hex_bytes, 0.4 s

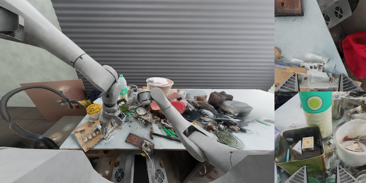R -65 441 611, -33 64 69, 93 7 37, 46. L -189 466 342, -22 97 10, -42 0 -91, 68. Base. Camera 598, 0 46 89, 100 -1 0

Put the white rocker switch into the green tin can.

64997860D86D8008349B47736907F17F27F789E7C1800800800
